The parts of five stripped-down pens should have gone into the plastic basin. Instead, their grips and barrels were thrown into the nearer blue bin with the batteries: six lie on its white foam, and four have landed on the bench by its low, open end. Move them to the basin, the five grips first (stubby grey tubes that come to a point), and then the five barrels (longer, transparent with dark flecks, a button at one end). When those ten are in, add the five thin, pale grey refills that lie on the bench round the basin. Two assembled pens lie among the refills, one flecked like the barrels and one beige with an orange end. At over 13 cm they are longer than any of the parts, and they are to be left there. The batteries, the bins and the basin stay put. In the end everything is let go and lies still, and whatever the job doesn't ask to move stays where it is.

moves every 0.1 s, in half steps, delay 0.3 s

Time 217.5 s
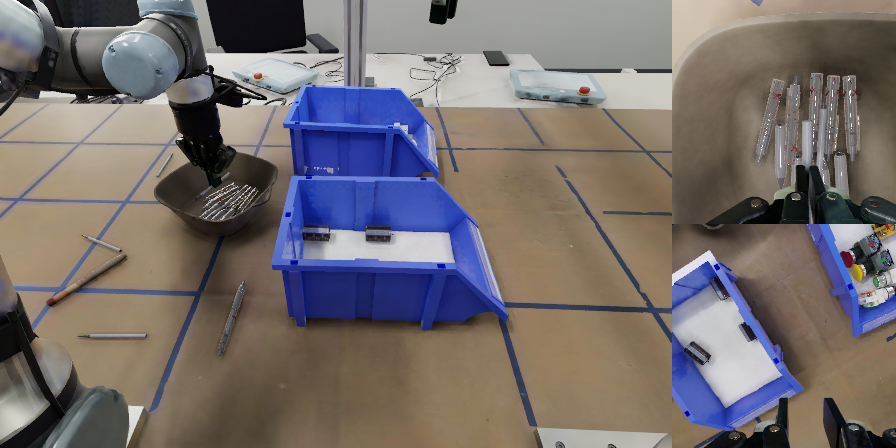C542 R531536387500600500556500583027 L435614405500600500587500451005

L500528500500500500529
L500520500499500498529
L500514500499500498529
L500510500500500500529
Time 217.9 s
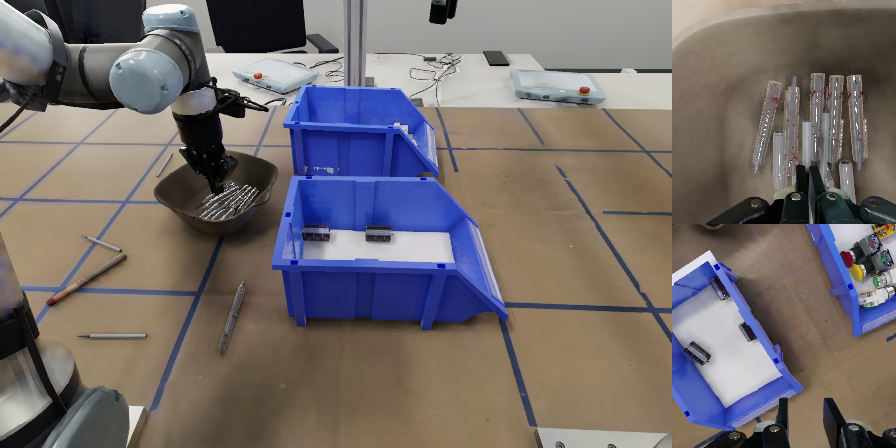C542 R531536387500600500556500583027 L435619405500600500586500449005

L500494500500500500516
L500482500
L499468498
L500458500
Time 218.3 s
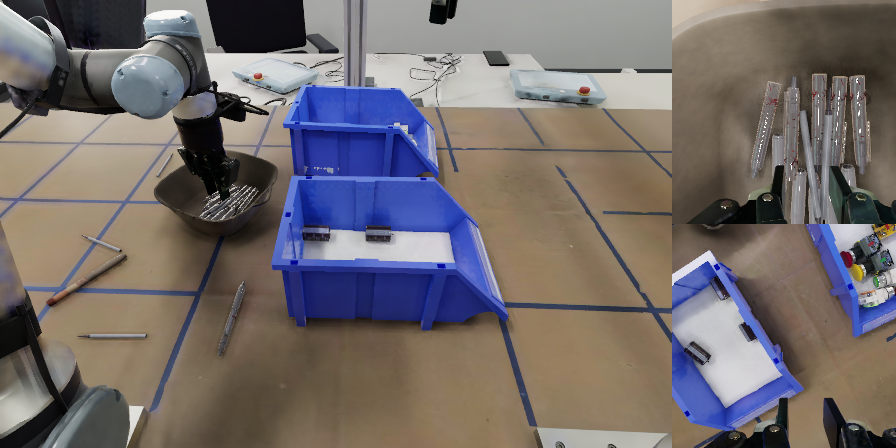C542 R531536387500600500556500583027 L435620405500600500586500449034

L500450500
L500448500
L500448500
L501448502
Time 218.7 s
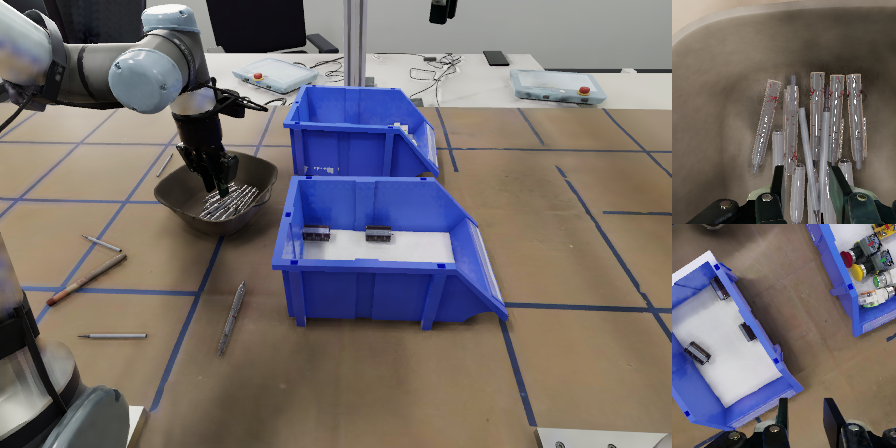C542 R531536387500600500556500583027 L435618405500600500586500449034

L501448502
L501448502
L501446502
L501450502
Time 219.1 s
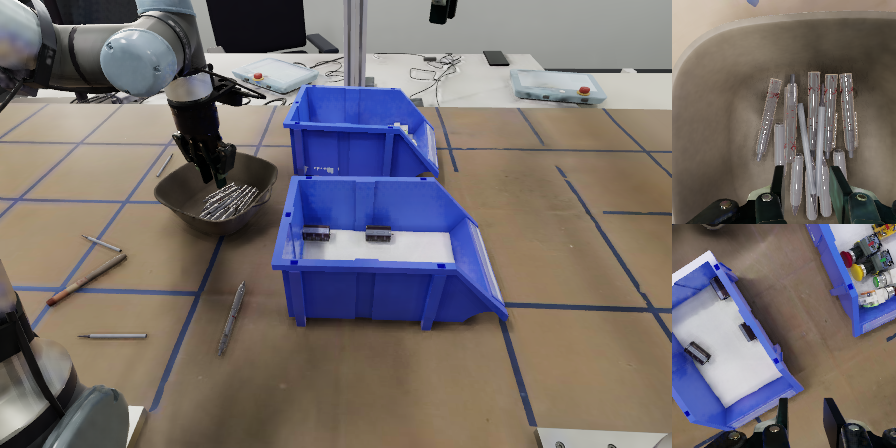C542 R531536387500600500556500583027 L435612405500600500586500449034

L500462500
L500474500
L500484500
L501490502
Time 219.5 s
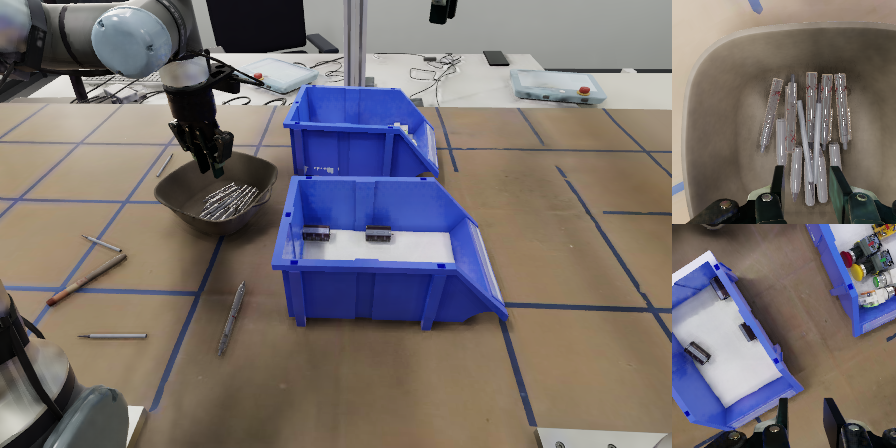C542 R531536387500600500556500583027 L435606405500600500586500449034

L501494502
hold
hold
hold
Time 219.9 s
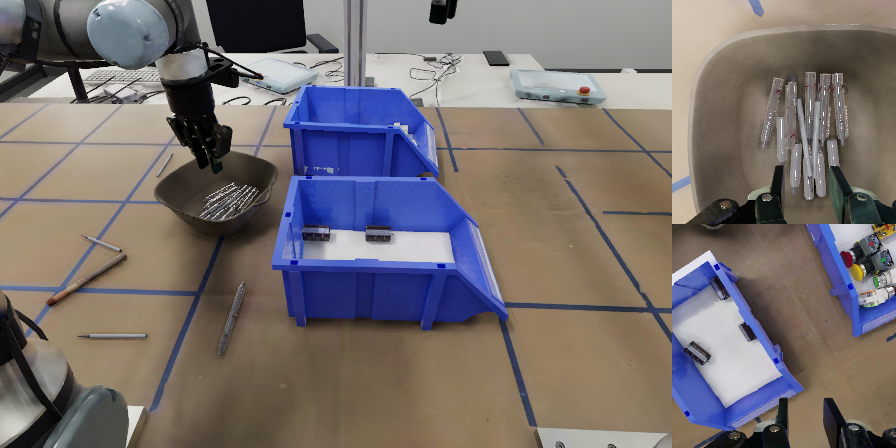C542 R531536387500600500556500583027 L435604405500600500586500449034

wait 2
L479502525500492500500
L423508585500470500500
L341516656498442501500
L349518643497446500500
L289528677497430500500
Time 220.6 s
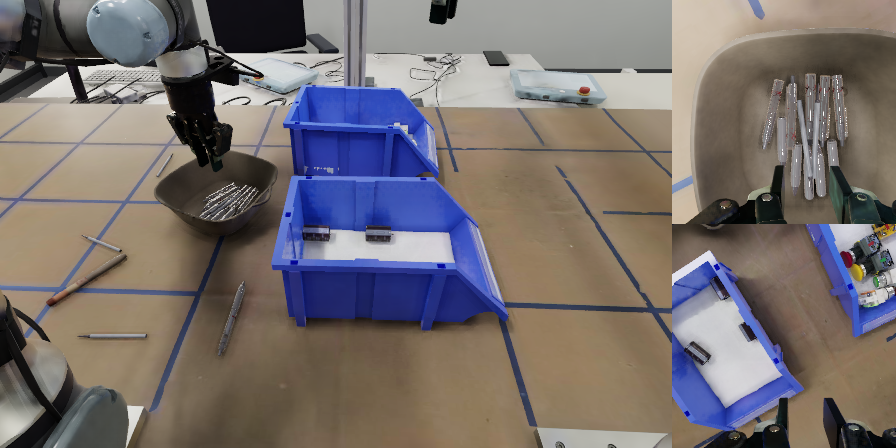C542 R531536387500600500556500583027 L435603406500600500586500450034

L334526629499446498500
L302532636500440500500
L320532613500446500500
L359526582500458500500
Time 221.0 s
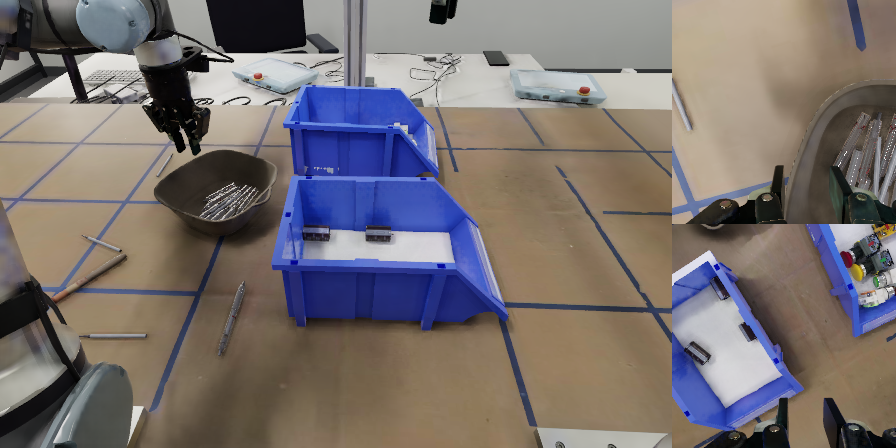C542 R531536387500600500556500583027 L417605424500600500596500470034

L404520552500472500500
L445514527499484498500
L472510513499492498500
L486508505
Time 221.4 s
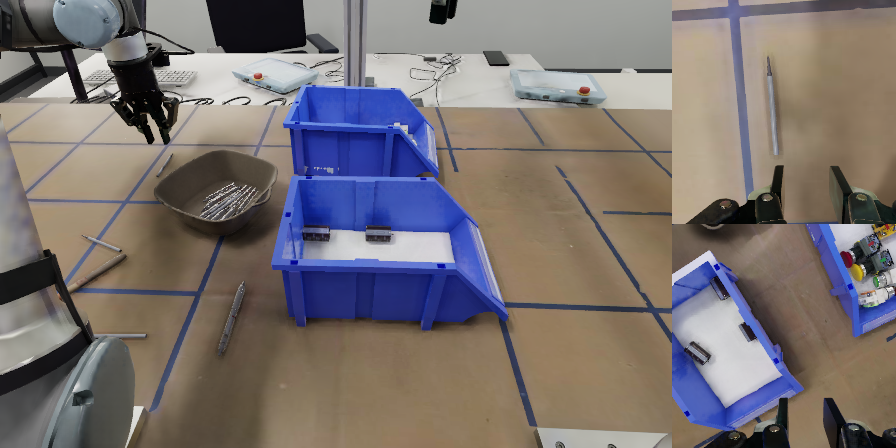C542 R531536387500600500556500583027 L397608438500600500600500492034

L492506503
L496506501
L499504498
hold
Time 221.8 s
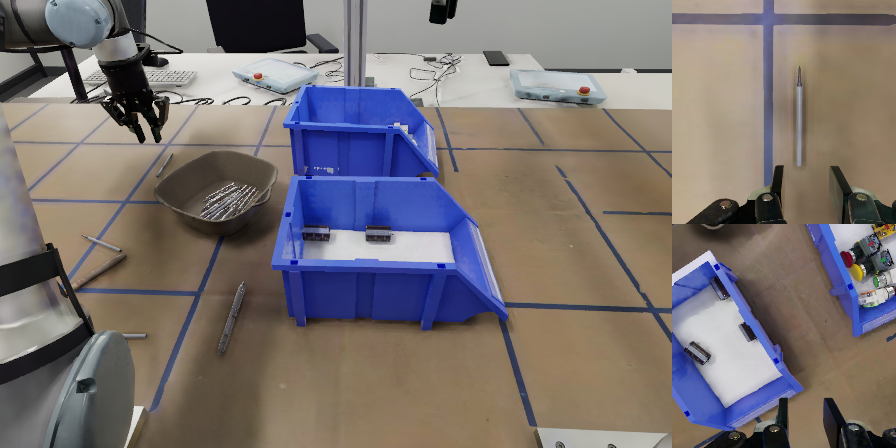C542 R531536387500600500556500583027 L392609440500600500600500497034

hold
hold
hold
hold
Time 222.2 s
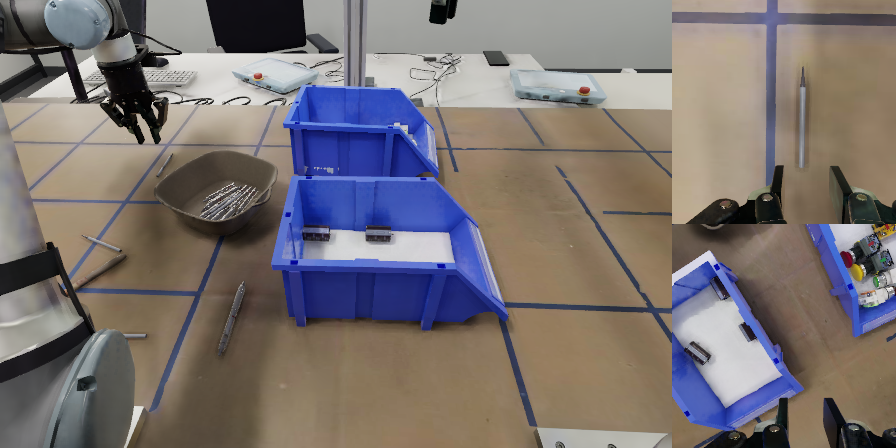C542 R531536387500600500556500583027 L391609440501600500600499497034

hold
hold
L500496503
L500496503
L500496503
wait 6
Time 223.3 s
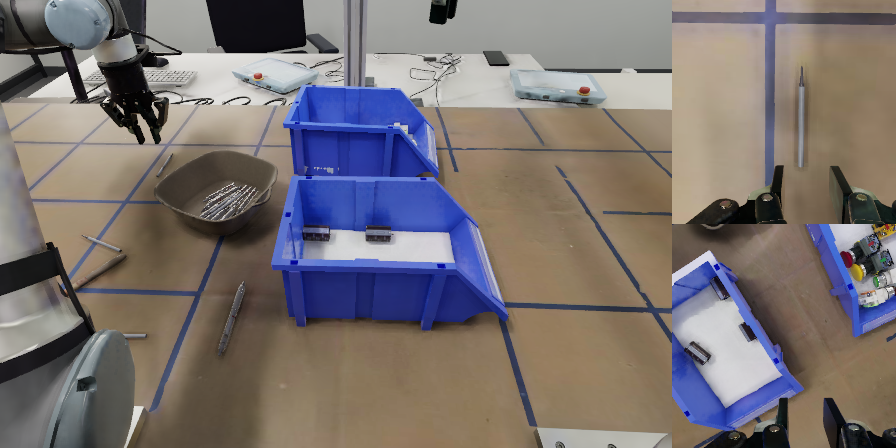C542 R531536387500600500556500583027 L391609440500600500600500497034

hold
L500512503
L501522509
L501532512
L502540516498502501500
L502544516
L500546517
L502548516
L501548514
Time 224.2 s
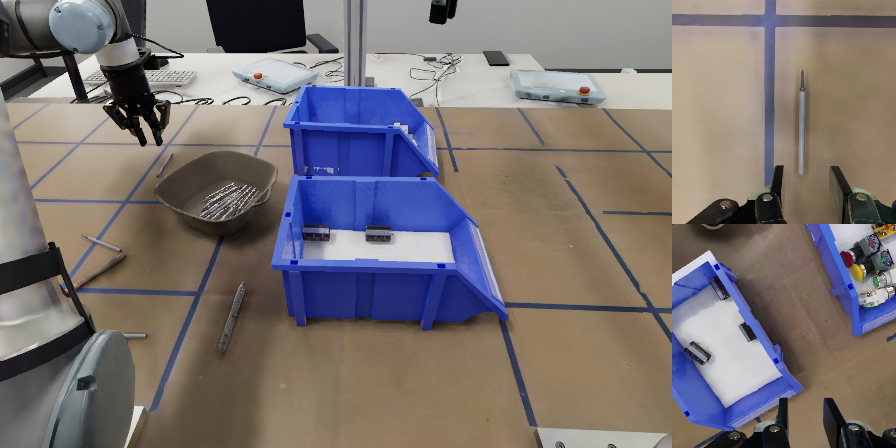C542 R531536387500600500556500583027 L392612441500600500600500497034

L501548512
L500548510
L500550507
L501550504
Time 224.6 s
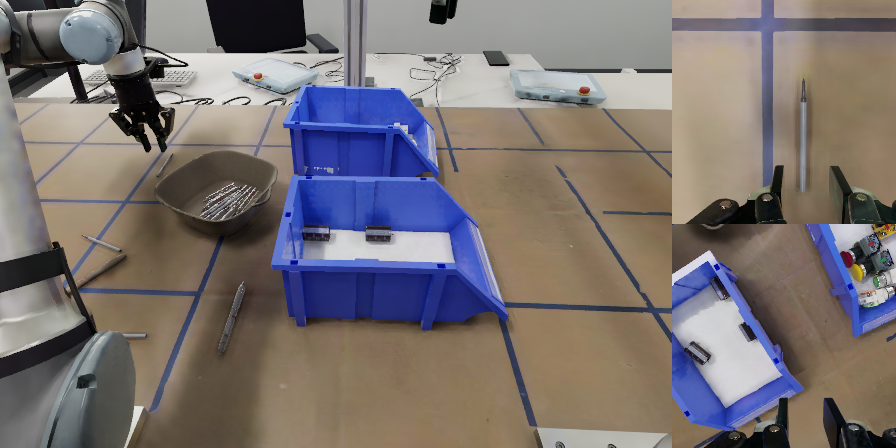C542 R531536387500600500556500583027 L392617443500600499600500497034

L501540502
L501540502
L502538499
L502534499
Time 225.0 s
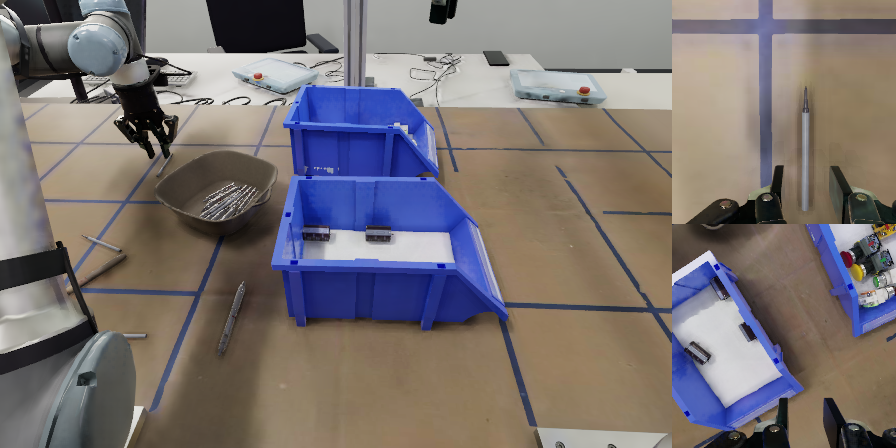C542 R531536387500600500556500583027 L392622444500600500600500496034

L502526499
L502520499
L502514499
L500510497
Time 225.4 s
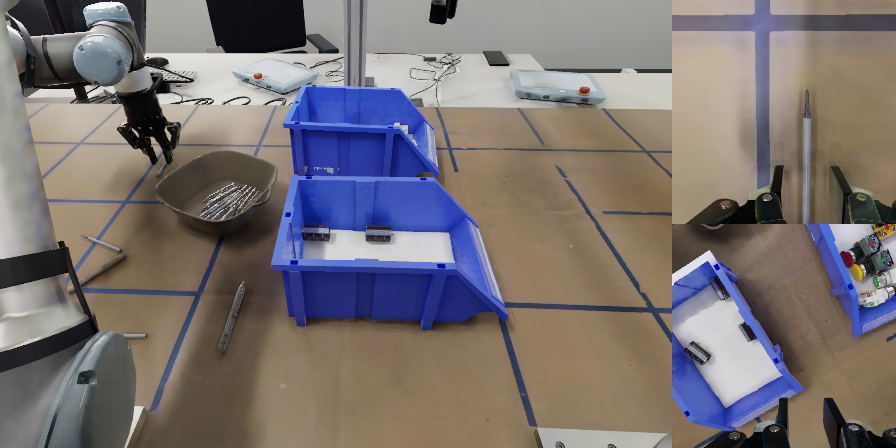C542 R531536387500600500556500583027 L392626445500600500600500496034

L500508497500502500466
L500506497500502500466
L499506498500502500466
L500504500
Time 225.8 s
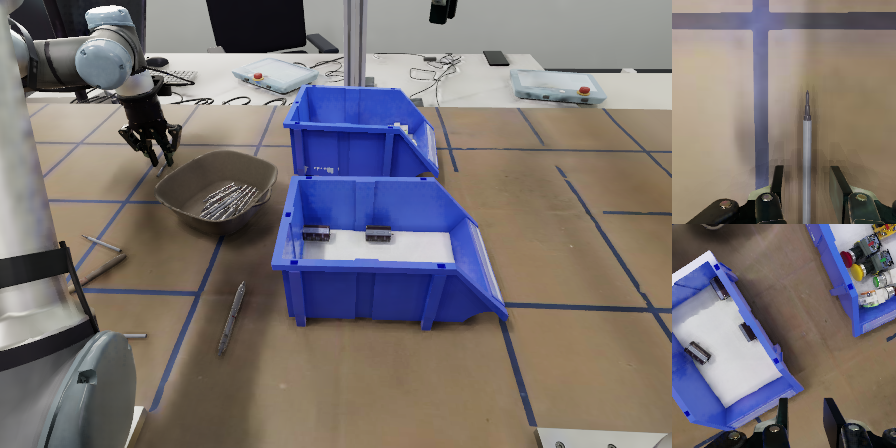C542 R531536387500600500556500583027 L392627445500600500600500496034

L500502500500500500481
L500500500500500500495
hold
L500500500500500500495
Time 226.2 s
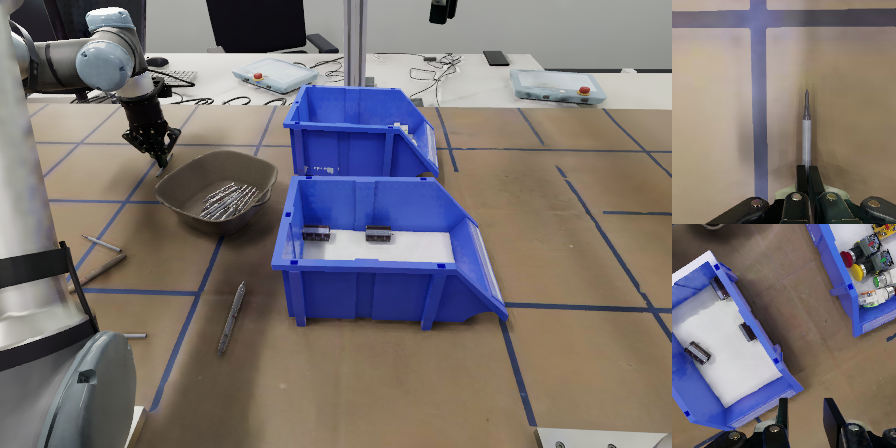C542 R531536387500600500556500583027 L392628444500600500600500496005

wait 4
L500488500
L500476500
L500464500
L500452500
L500444503
L500442503
L500454503
L500466503
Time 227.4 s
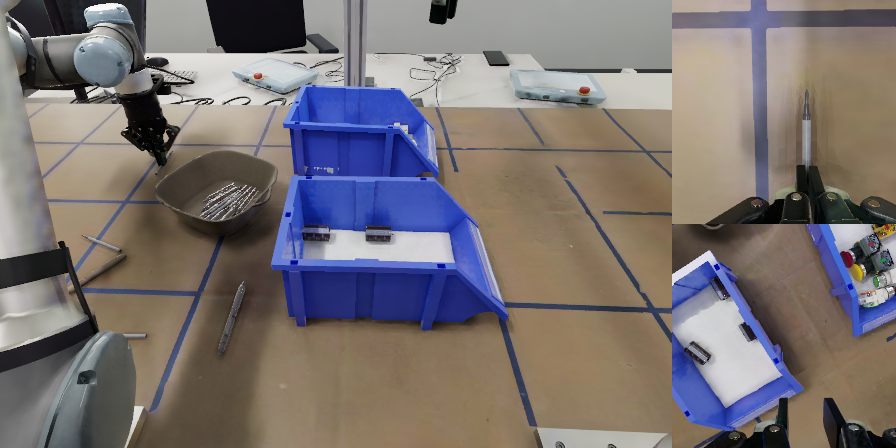C542 R531536387500600500556500583027 L392625444500600499600500495005

L500476503
L500484503
L500490503
L500494500
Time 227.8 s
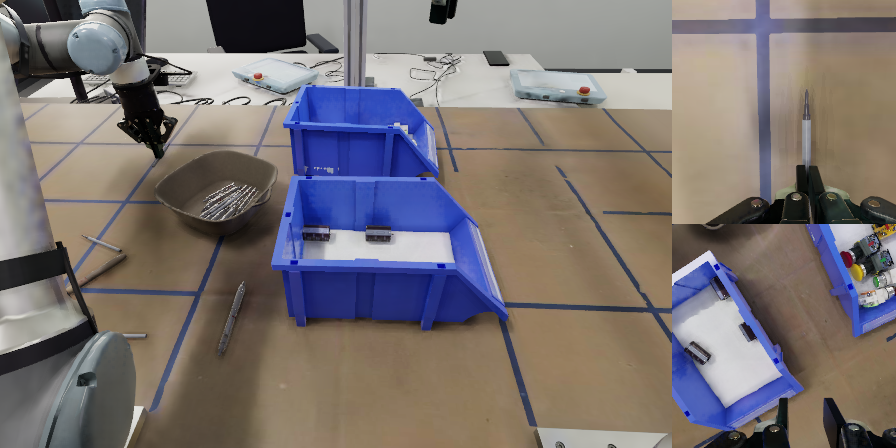C542 R531536387500600500556500583027 L392621444500600499600500495005

hold
hold
hold
L500504500
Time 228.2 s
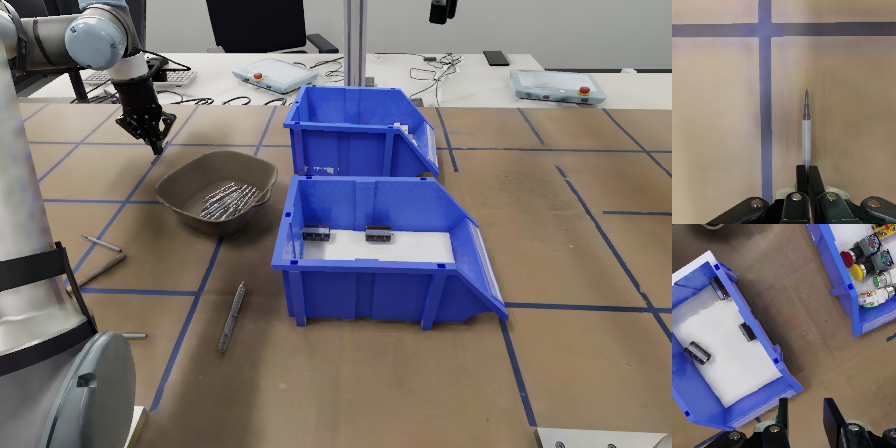C542 R531536387500600500556500583027 L392619445500600500600500495005

L500504500
hold
hold
hold
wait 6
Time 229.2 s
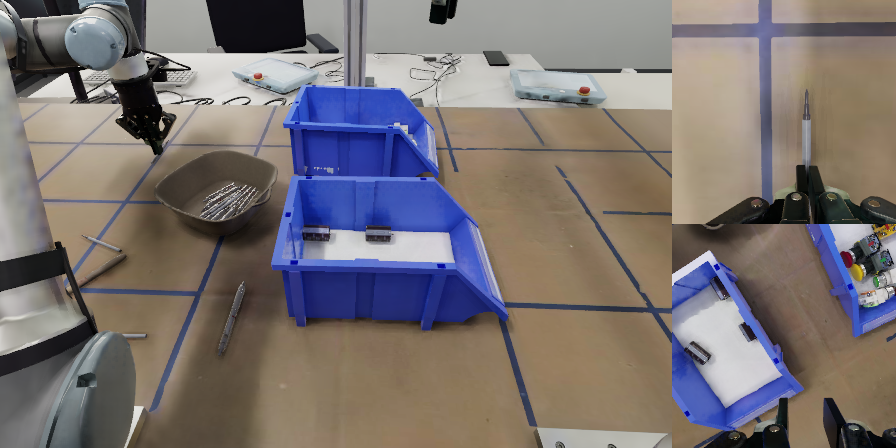C542 R531536387500600500556500583027 L392619445500600500600500496005

hold
L521482488500504500495
L572444453500516500495
L636398402500530500495
L684362352500544500495
L659382368500538500495
L657386352500540500495
L625412373500534500495
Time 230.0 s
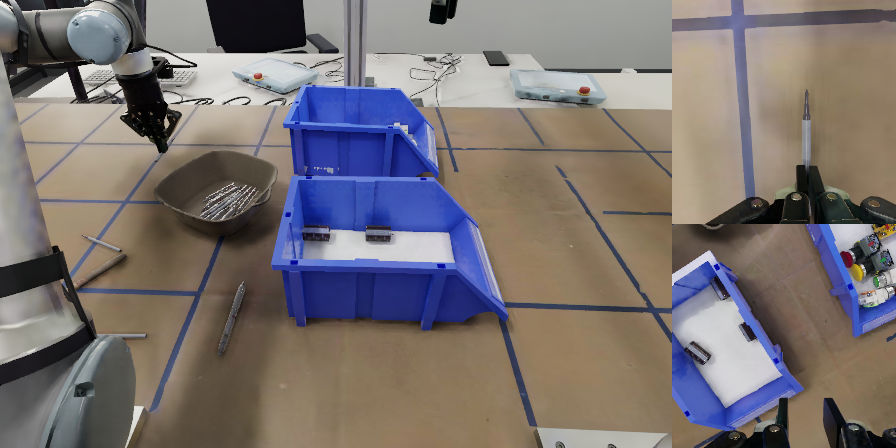C542 R531536387500600500556500583027 L399614440500600499599500490005

L589438404500524500495
L556460437500516500495
L529478465500508500495
L514488482
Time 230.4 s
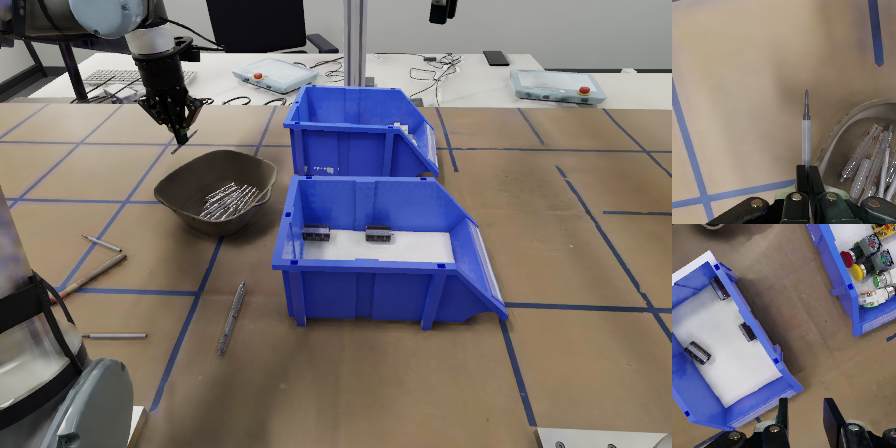C542 R531536387500600500556500583027 L418600423500600499596500474005

L506492491
L504494495
L500496497
hold
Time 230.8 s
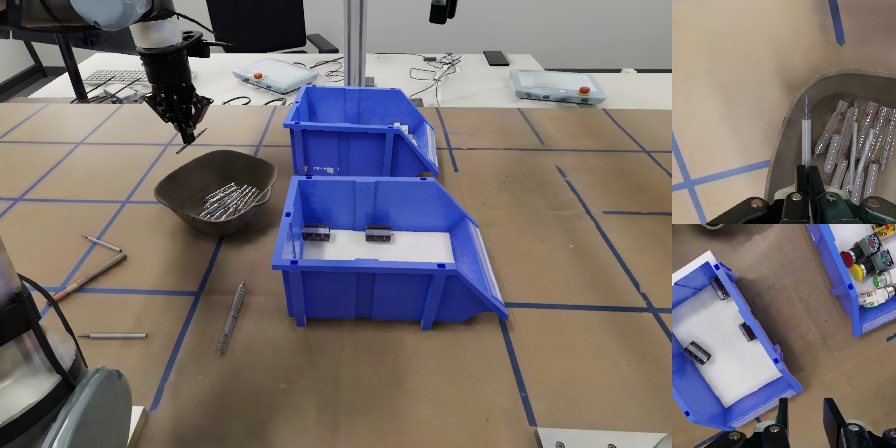C542 R531536387500600500556500583027 L423596418500600499595500469005

hold
hold
hold
L527536486500508500495
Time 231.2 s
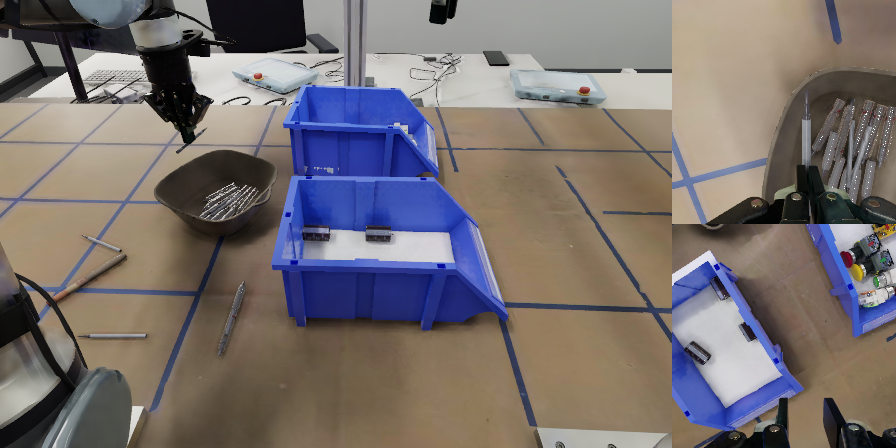C542 R531536387500600500556500583027 L424596417500600499595500469005

L582606443500524500495
L633672394502542499495
L621658401500538500495
L613650394500538500495
L577600422500526500495
L549564448500516500495
L527536468500508500495
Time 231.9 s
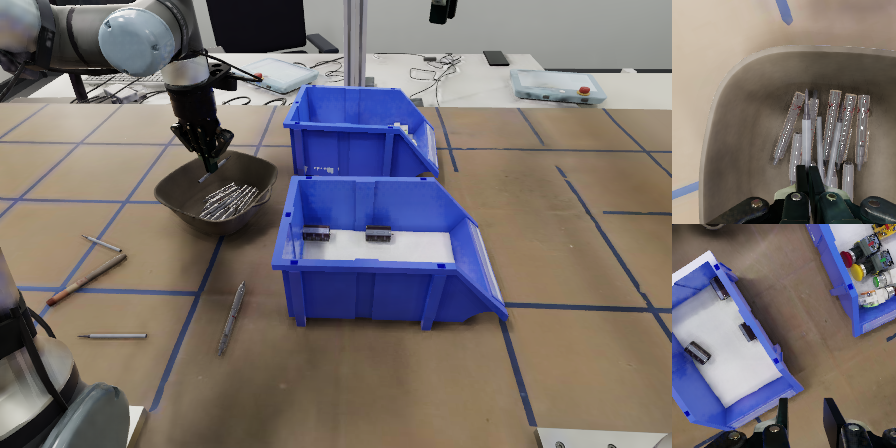C542 R531536387500600500556500583027 L435611408500600500590500457005

L513520483
L507512493
L503508498
L502504499
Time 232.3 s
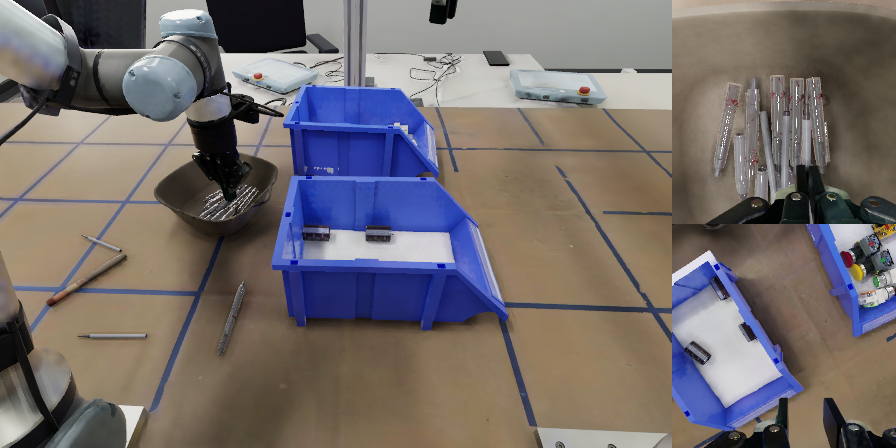C542 R531536387500600500556500583027 L443620401500600500586500450005

hold
hold
hold
hold
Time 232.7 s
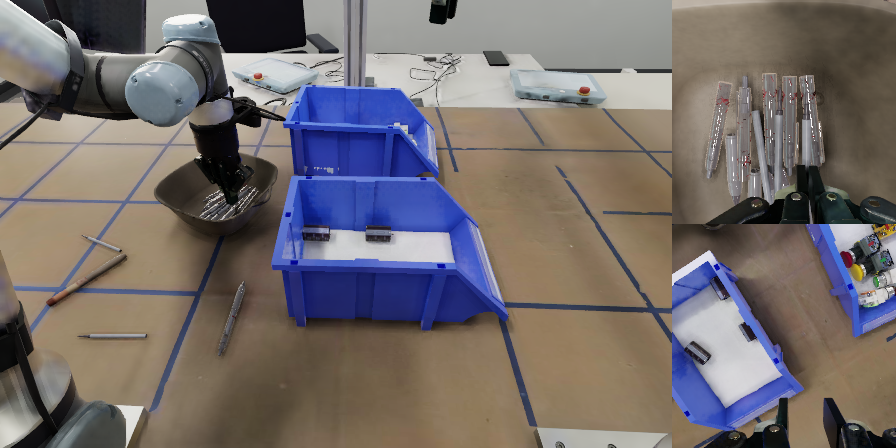C542 R531536387500600500556500583027 L443621400500600500586500449005

L498498501500500500529
L498498501500500500529
L498498501500500500529
L498498501500500500529
L498486501500500500516
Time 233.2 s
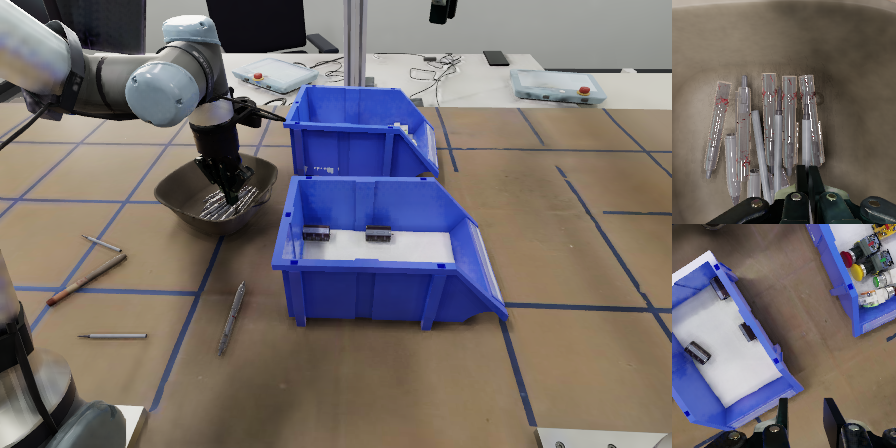C542 R531536387500600500556500583027 L443621400500600500586500449005

L498474501
L500464500
L501456502
L501452502500492500500
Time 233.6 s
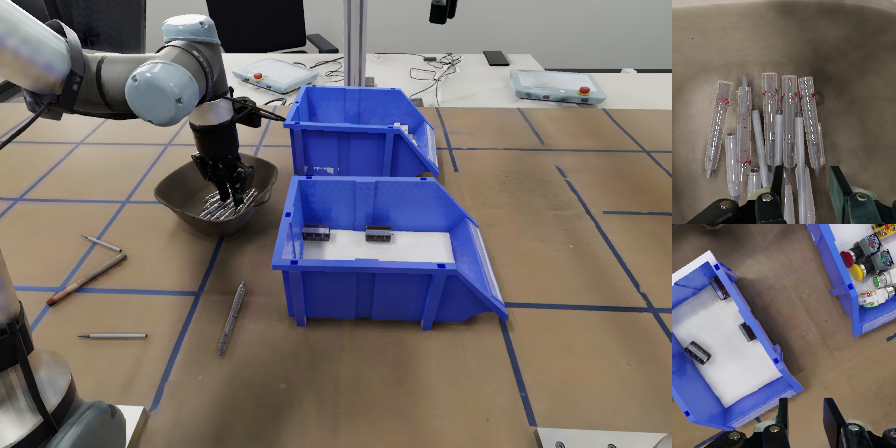C542 R531536387500600500556500583027 L443621400500600499586500449034

L501450502500484500500
L500450500500470500500
L500452500500456500500
L502454499502446499500
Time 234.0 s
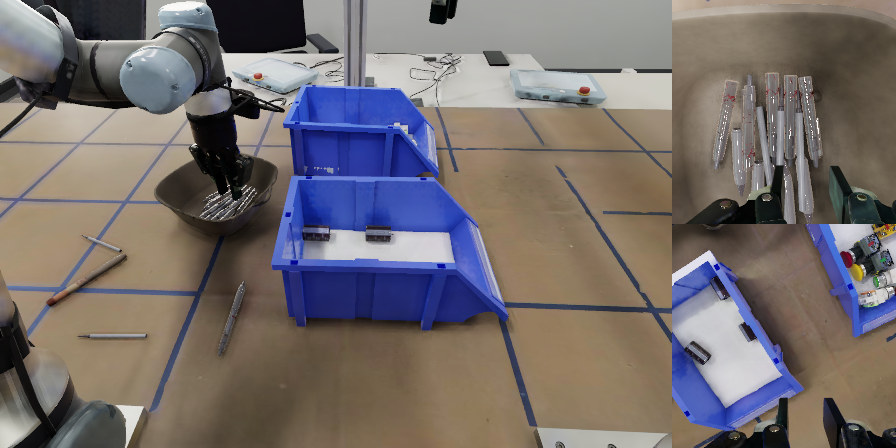C542 R531536387500600500556500583027 L443616400500600499587500450034

L502458499502440499500
L500468500502452499500
L500478500500468500500
L500488500500482500500
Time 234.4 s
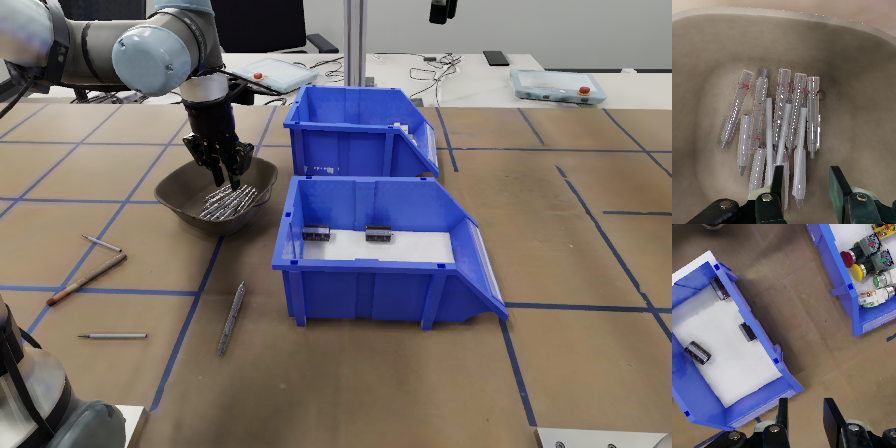C542 R531536387500600500556500583027 L443611400500600499593500464034

L501494502500490500500
hold
hold
hold
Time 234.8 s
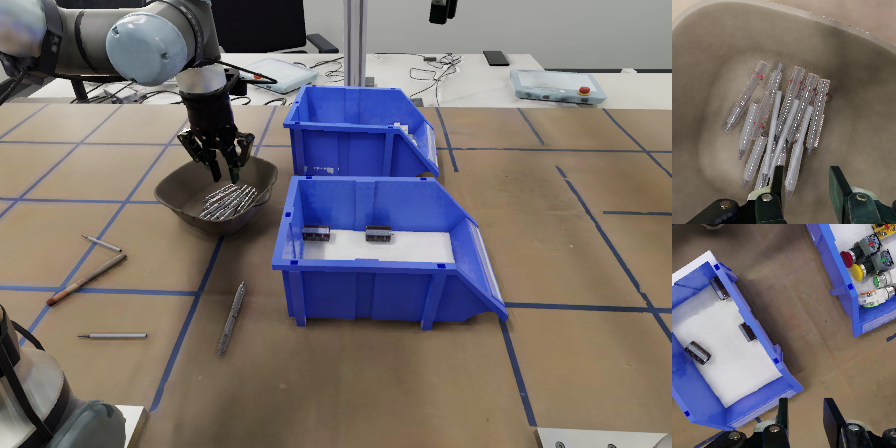C542 R531536387500600500556500583027 L443608400500600499598500480034

L492498499500496500500
L468496493500482500500
L431494486500460500500
L388492475500436500500
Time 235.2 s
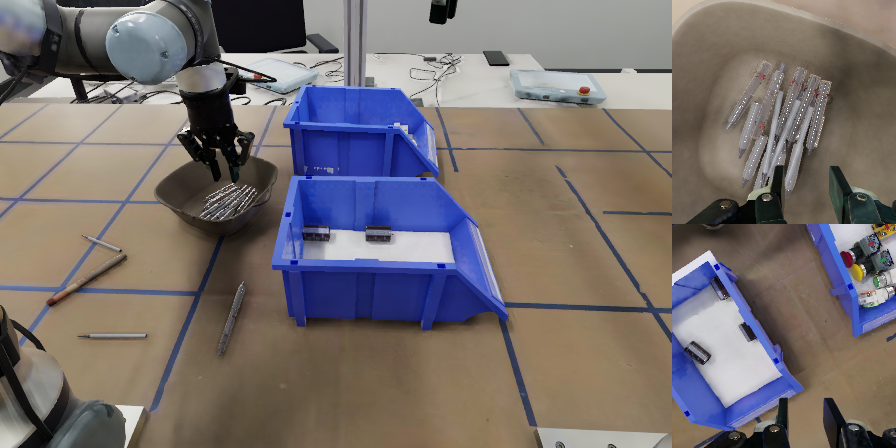C542 R531536387500600500556500583027 L443607400500600499598500482034

L350490460500412500500
L323488446500390500500
L306490430500376500500
L302492416500366500500
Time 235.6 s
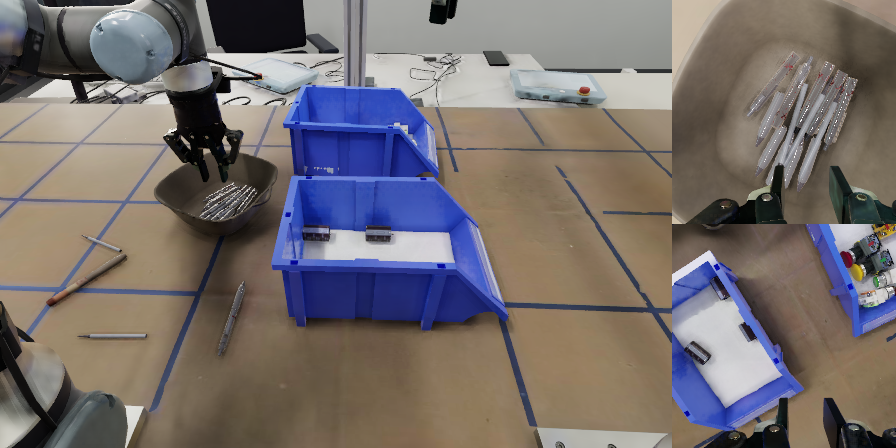C542 R531536387500600500556500583027 L436607399500600500600500496034

L309496406500366500500
L325500402500370500500
L351502403500382500500
L381504413500400500500
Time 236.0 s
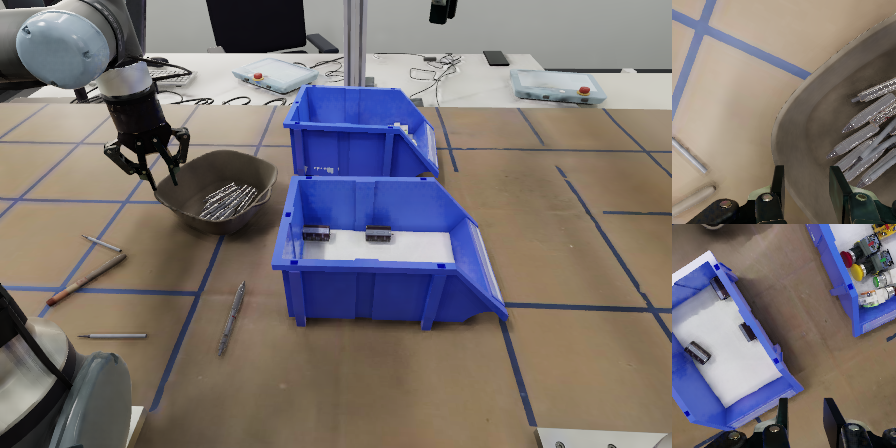C542 R531536387500600500556500583027 L413605392500600500590500544034

L415504433500424500500
L446504455500450500500
L468504473500472500500
L485502486500486500500
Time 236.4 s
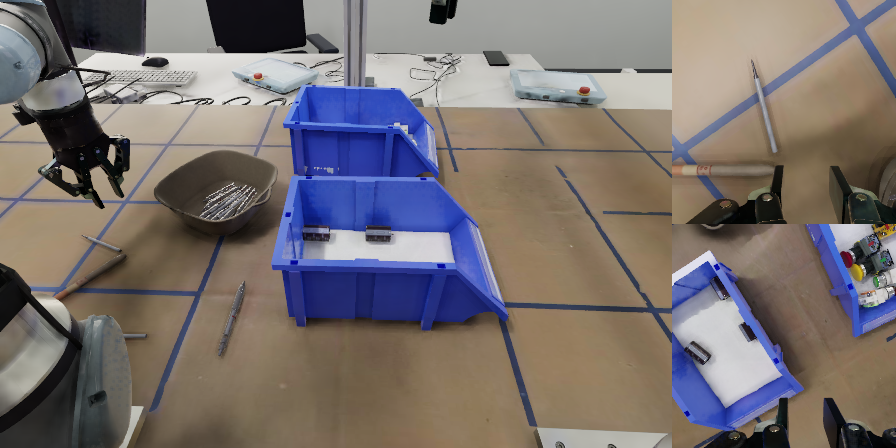C542 R531536387500600500556500583027 L395605381500600500557500582034

L493502493
L498502497
hold
hold
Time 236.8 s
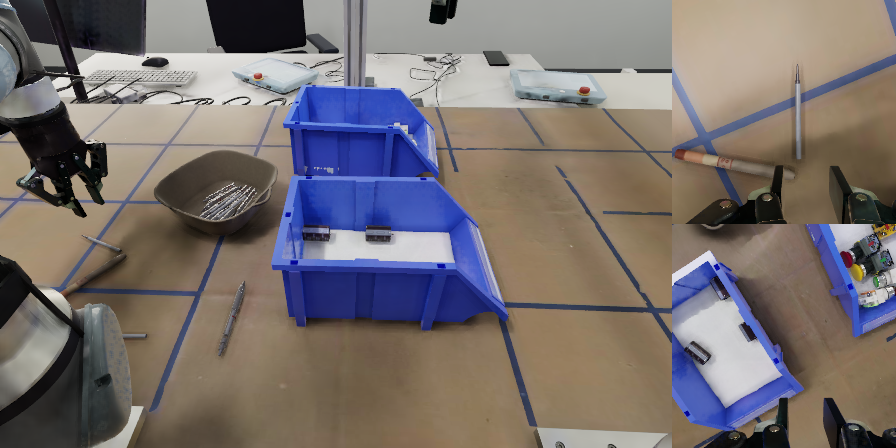C542 R531536387500600500556500583027 L390605376500600500543500590034

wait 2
L497512502
L492522503
L489532505
L487540507
L486544508
L487546507
